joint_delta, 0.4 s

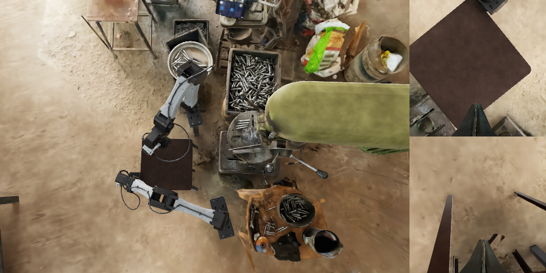R joints 145 181 141 -36 3 -20, -460 27 112, -17 19 -97, 28 95 14, 0. L joints -140 73 46 -38 2 3, -224 128 432, -34 -25 -91, -59 81 0, 0. Camera -40 -110 1666, 5 18 -98, 96 -26 0

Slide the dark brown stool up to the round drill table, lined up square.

R511508501499469511500
